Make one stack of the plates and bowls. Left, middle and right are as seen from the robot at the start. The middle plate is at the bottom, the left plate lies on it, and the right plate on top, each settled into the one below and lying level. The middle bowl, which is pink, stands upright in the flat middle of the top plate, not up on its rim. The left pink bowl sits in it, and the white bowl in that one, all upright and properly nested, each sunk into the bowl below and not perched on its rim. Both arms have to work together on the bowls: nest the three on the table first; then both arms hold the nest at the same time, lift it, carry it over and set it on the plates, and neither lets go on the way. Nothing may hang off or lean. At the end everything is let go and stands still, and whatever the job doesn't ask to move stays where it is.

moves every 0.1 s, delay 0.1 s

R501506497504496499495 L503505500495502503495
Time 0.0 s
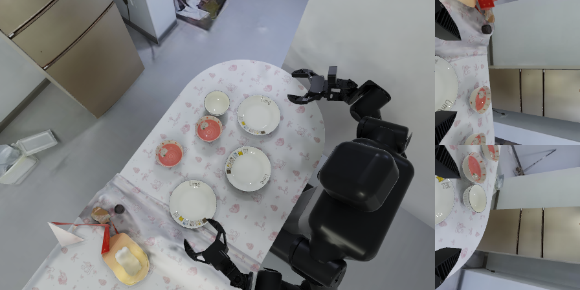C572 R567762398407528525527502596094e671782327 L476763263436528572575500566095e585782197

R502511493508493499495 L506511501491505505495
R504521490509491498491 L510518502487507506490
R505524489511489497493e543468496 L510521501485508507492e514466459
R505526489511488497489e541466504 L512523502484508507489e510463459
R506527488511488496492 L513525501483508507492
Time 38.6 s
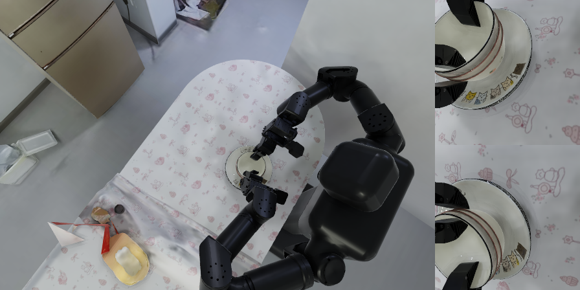C572 R538801333464592484462470413014e625756392 L527801310488592537461529413016e496703223

R500503502501501499523 L500502500500499500521
R501502502501500500519 L501500499500500500517
R501498500500500500508 L501498499500500500507
R505487502 L502487495
R509477504 L503476491
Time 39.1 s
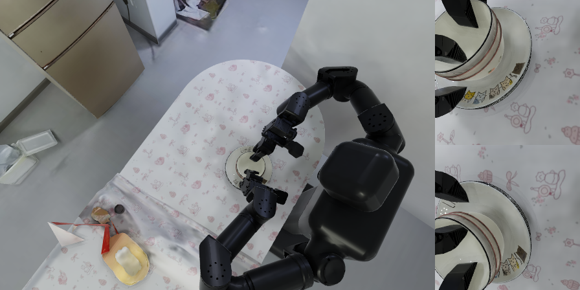C572 R539801334465593485461471413035e626755392 L527801310488592536461529412034e496703222

R511462511500500501508 L501461487501500500509
R514453515500500501508 L498452483501501500509
R510453523501501502522 L488452483501500501523
R508458528501500501519 L480456484501500502519
R504477518501500501513 L485474492502500501513
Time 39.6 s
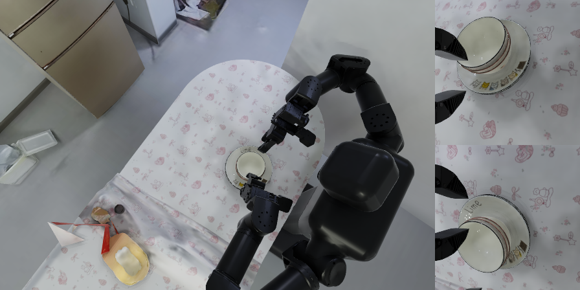C572 R545782341466593484461471413050e630746397 L526782301489593535461528412050e502698204

R499492508501501501505 L492489500502499501505
L499498501
hold
hold
hold
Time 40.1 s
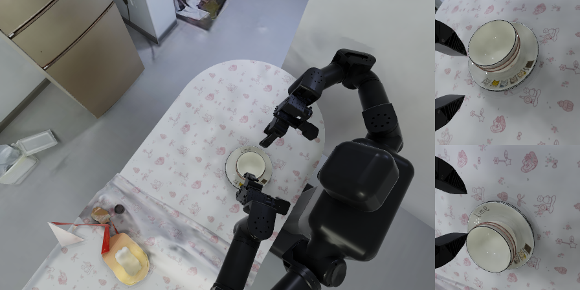C572 R546778345465592485461471413059e632743399 L523778300488592536461529413058e505699198

hold
hold
hold
hold
hold
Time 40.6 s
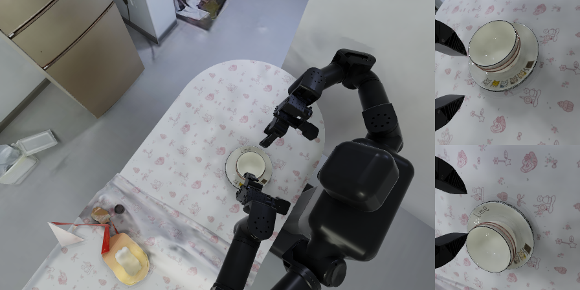C572 R546778345465593485461471413059e632743399 L523778300488592536461529413058e505699198

hold
hold
hold
hold
hold
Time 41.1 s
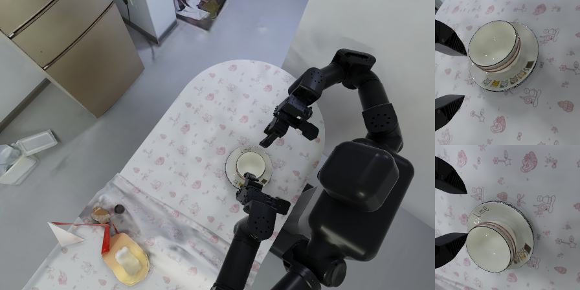C572 R546778345465593485461471413059e632743399 L523778300488592536461529413058e505699198

done
